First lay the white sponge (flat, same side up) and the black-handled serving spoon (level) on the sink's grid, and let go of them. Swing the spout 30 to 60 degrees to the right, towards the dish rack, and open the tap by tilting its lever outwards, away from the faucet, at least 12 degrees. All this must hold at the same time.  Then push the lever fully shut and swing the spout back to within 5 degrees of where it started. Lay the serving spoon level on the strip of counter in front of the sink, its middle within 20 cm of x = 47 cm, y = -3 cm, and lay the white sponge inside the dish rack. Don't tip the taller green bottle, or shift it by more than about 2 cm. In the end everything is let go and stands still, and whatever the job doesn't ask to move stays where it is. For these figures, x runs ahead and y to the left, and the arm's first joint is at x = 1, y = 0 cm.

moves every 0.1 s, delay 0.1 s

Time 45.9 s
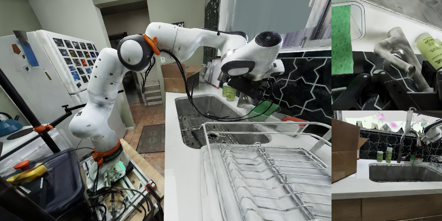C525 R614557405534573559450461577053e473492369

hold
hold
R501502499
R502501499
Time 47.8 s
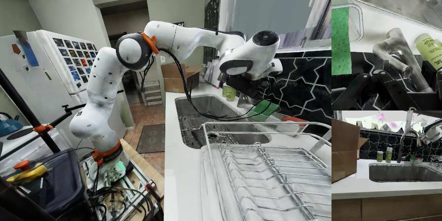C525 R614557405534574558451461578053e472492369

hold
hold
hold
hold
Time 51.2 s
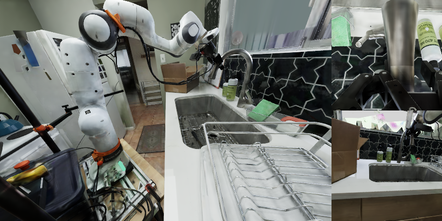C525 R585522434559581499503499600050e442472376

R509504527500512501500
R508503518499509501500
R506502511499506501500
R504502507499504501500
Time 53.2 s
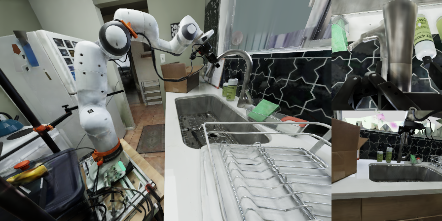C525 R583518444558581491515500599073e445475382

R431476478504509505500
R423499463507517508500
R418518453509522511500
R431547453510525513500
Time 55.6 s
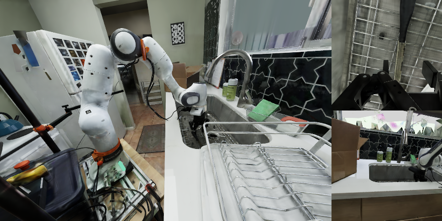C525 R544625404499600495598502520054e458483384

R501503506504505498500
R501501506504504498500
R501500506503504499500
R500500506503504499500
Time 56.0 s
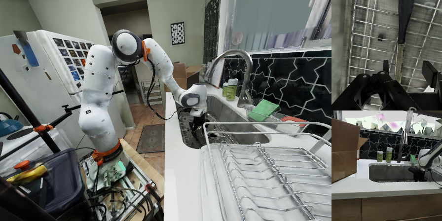C525 R545626404499600496598502518054e458484385

R500500505503504499500
R499500505503504499500
R500499504503503499500
R499500502
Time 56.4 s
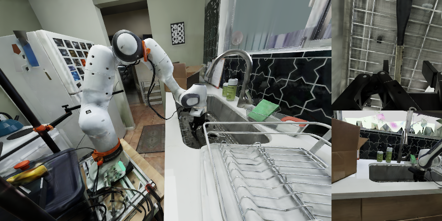C525 R545626406500600497599501516054e459484385

hold
R498500498
R498500498
R498499499
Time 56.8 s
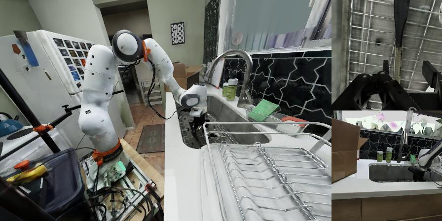C525 R545626405500600498599500515054e459484384

R498499500
R498498500
R498498500
R499498500
R499497500
R499497500
R499498500
hold
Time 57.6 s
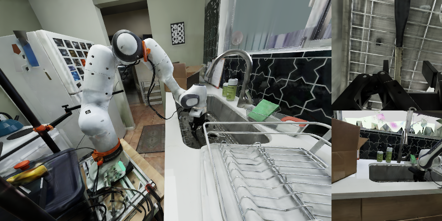C525 R545626406500600499599500515054e459484384

hold
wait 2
R499514499
R499529498
R499542498
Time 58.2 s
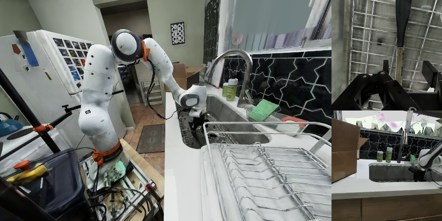C525 R544627405500600499599500514054e459485385

R501552497
R504550497
R506544498
R508532499
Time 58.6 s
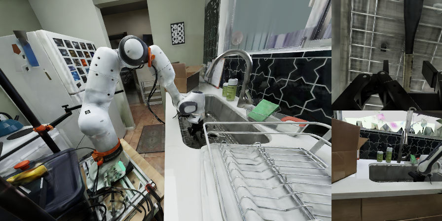C525 R541639404500600498599500514054e463489387

R510523501
R511515502
R511512502
R510510502
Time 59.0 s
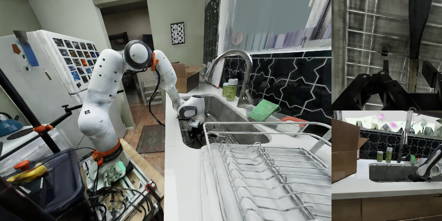C525 R542643404500600498599500514054e466492388

R509509502
R509508502
R509508502
R508507501
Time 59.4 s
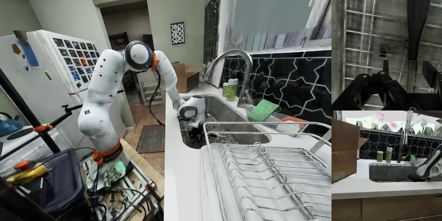C525 R543644404500600498599500514054e467493388

R505506500
R503504500
hold
hold
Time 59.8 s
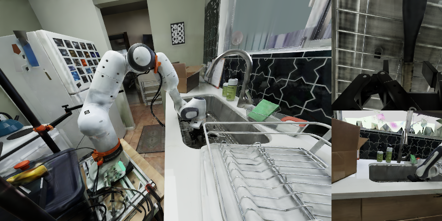C525 R544646404500600498599500515054e468495389

R499498500
R498498500
R498498500
R498498500
R498498500
R498498500
R498498500
R498498500
R498498500
R498498500
R498498499
R498498499
R498499499
R498499499
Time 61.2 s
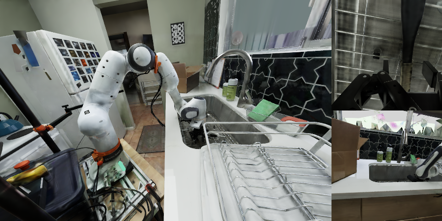C525 R544646405500600499599500515054e468495389

hold
hold
hold
hold
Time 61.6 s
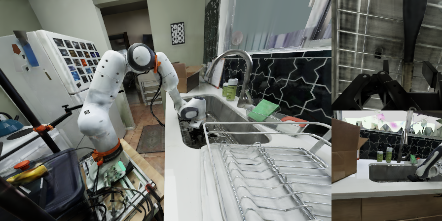C525 R544646404500600499599500515054e468495389

hold
R500500500500501500460
R500500500500501500460
R500500500500501500460
R500500500500501500460
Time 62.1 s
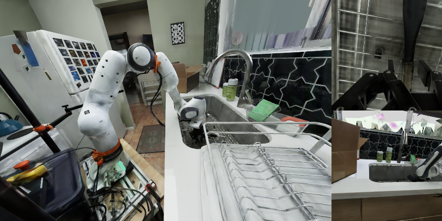C525 R544646404500600499599500515031e468495389

R500500500500501500469
R500500500500501500479
R500500500500500500484
R500500500500500500484
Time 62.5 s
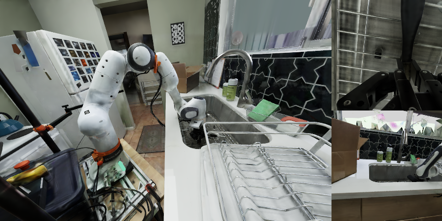C525 R544646405500600499599500514016e467494388

R500500500500500500484
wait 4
R500485500500501500490
R500470500
R499445502500502500490
R496424503499503500490
R490408506499504501490
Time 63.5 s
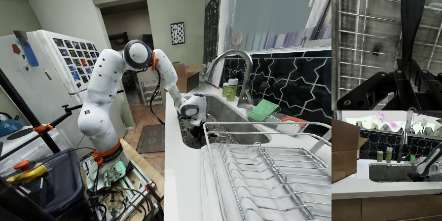C525 R545636406501600500599499513016e462489386

R485401509499503501490
R481400510499503501490
R479402511498503501490
R475407512497504501490
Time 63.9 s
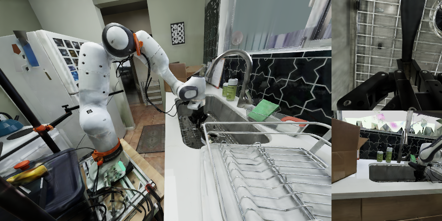C525 R542607412501600502600499509016e449476380

R473410514497504501490
R461424522497504500490
R450435528497504500490
R437459534497504499490
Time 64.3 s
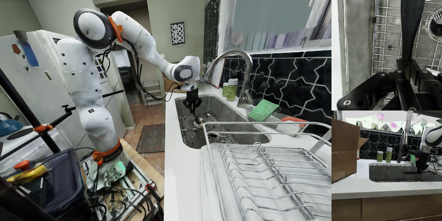C525 R532583420499600503600500505016e435469372

R428478538497504499490
R425495537497504499490
R426504535496504499490
R444515525497504498490
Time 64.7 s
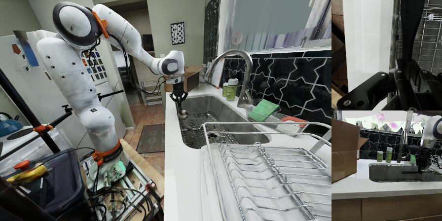C525 R509579435497600502600503502016e425465366

R463523516497503497490
R485526506498502496490
R499526500499502496490
R508520499499501496490
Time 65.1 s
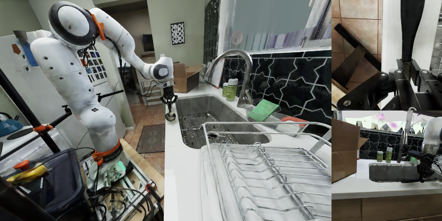C525 R496586439497600501600503500016e422465366

R511515500499501496490
R512509501499501496490
R512506502499501497490
R512502502498501497490
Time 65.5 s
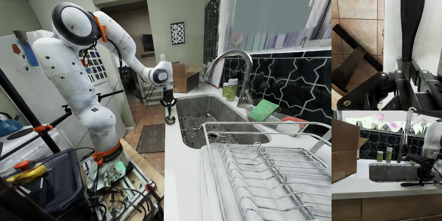C525 R496590439498600501600502500016e423465367

R512501502498501497490
R512500502499500497490
R512500502499500497490
R512500502499500497490
R512500502499500497490
R511500501498500497490
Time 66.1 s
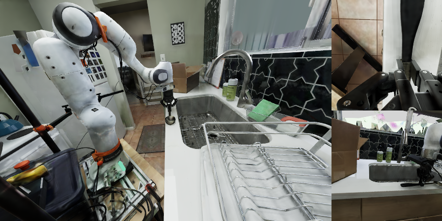C525 R497590439499600501600501500016e423465367

R509500501
R507500501
R505499501
R502499501
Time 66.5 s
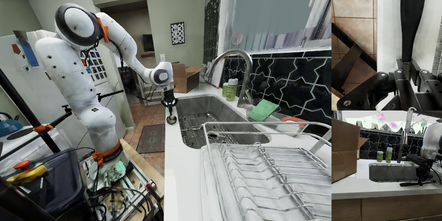C525 R499591439501600500600499500016e424465368

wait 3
R498500499
R498500499
R498500499
R498500499
R498500499
R498500499
R498500499
R498500499
R498500499
R499500499
hold
R499500499500500500536
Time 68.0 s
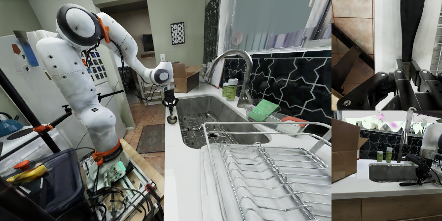C525 R499590439501600500600499500016e424465369

R499499499500500500536
R499499499500500500535
R499499499500500500526
R499499499500500500517
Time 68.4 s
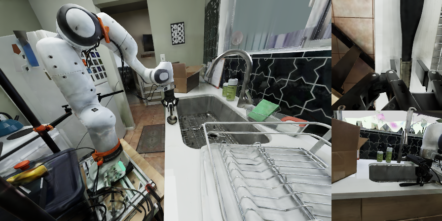C525 R499590439501600500600499500044e424465368

R499499499500500500508
hold
hold
hold
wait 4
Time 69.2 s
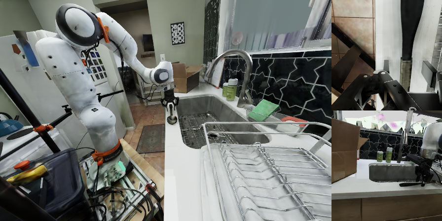C525 R499590439501600500600499500053e423465368

R501485500
R501470500
R512458491501496500500
R524451484501491500500
R545466467501483500511
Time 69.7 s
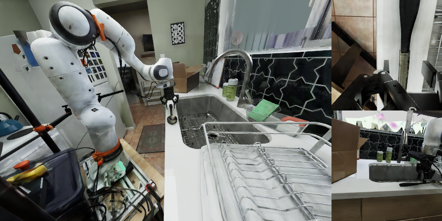C525 R500581437501600500600499502053e421465365

R562484454501476501511
R573501445500471501515
R577510442499469501507
R580515445499468501513
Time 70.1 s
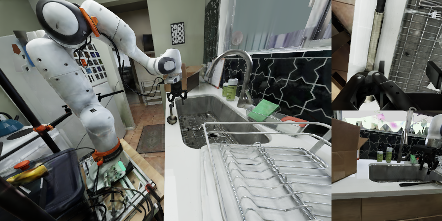C525 R517576420501600501597499525071e423465362

R582517449499467501507
R583523453500466501513
R584530457501466501508
R583543462501466501508
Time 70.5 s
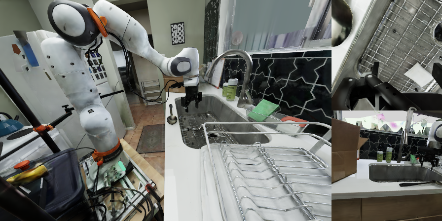C525 R538580401500600499584500555086e434468367

R583554465501465500500
R579568470501465500500
R575577474501465499500
R570585480501466499500
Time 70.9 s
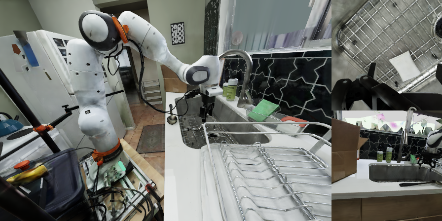C525 R557594388499600500561501579088e451476373

R566590485501467499500
R560585489501469499500
R556579491502472499500
R547563494502478499500
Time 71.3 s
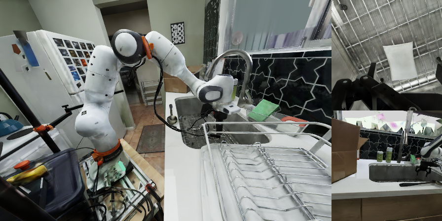C525 R570617381498600498535502594088e468489377

R540549497503483498500
R531534501503488498500
R525524504503490498500
R519517505502493498500
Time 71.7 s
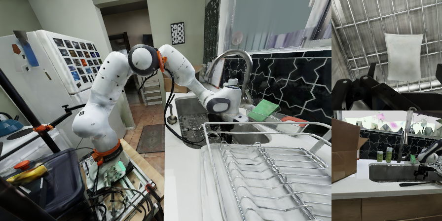C525 R577628378497600499523502597088e477499376

R515515506502494498500
R512513505502496498500
R510512505502497498500
R510512504502497498500
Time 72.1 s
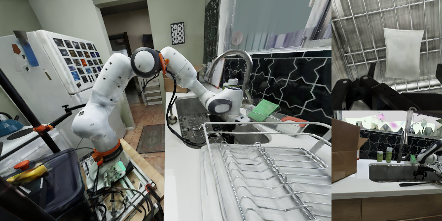C525 R579629379498600499520502598088e478501376

R509512504502497498500
R509512504502497498500
R508511503502498499500
R506508502
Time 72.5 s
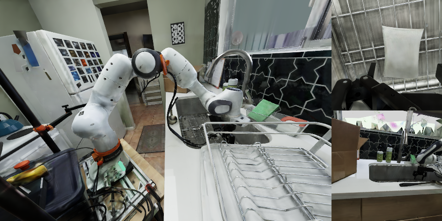C525 R580631379499600500519500598088e479502376

R504504501
R502500501
R500498501
R499497501
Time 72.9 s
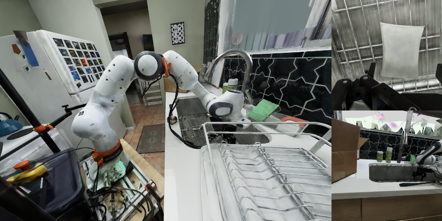C525 R581632380499600500518500598088e480504376

R498498500
R498498500
R497499500
R497499500
R497499500
R497499500
R497499500
R497499500
R497499500
R497499500
R497499500
R497498500
R498498500
R498498500
hold
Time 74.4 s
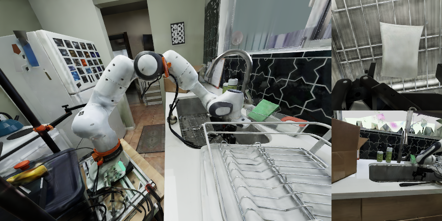C525 R581632380499600501518499598088e480504376

hold
hold
hold
hold
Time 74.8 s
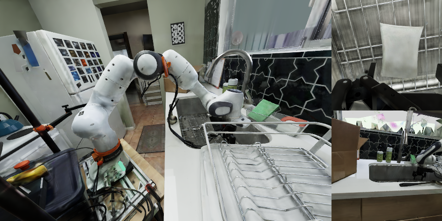C525 R580632380499600501518499598088e480504376

R499513499
R498526499
R498537498
R502546498
R506543498
R509538498500499497500
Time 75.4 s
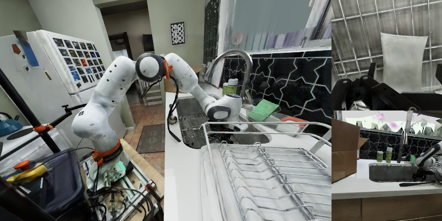C525 R577641380497600501519500598088e481507377

R512528499500499497500
R514520499500499497500
R515514500500499497500
R515511500500499497500
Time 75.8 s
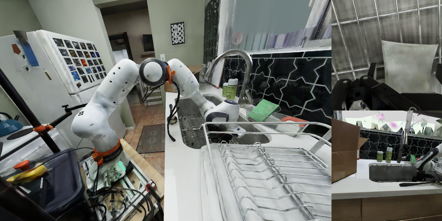C525 R576647379496600500519500598088e483510377

R514510500500499497500
R514509500500499497500
R514509500500499497500
R514509500500499497500
R513509499500499497500
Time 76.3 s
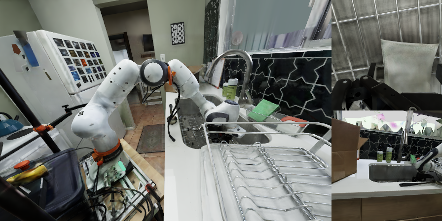C525 R577647379497600500518500598088e484511377

R511508499
R508506499
R505503500
R502500501
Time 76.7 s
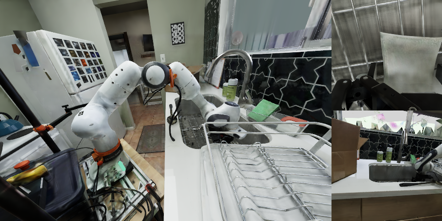C525 R580649379499600500518500598088e485514377

hold
R499498501
R498498500
R497498500
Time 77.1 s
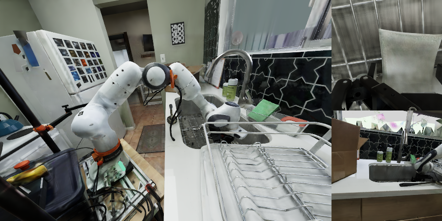C525 R580649379499600500518500598088e485514377

R497498499
R497498499
R497498499
R497499499
R497499499
R497498500
R497499500
R497498500
R498498500
R498498500
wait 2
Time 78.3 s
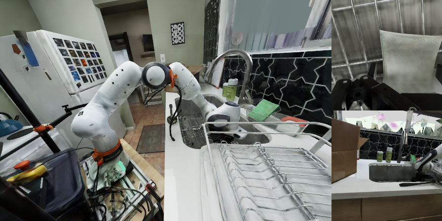C525 R580649379499600500518500598088e485514377

hold
hold
hold
R501501501500500500460
